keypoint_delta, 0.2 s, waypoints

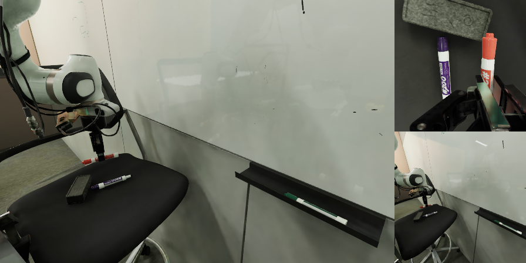R -353 366 676, -2 100 5, -48 -5 88, 18. Camera 310, 0 37 93, 100 1 0

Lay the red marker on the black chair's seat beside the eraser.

R463512526496499506511502475
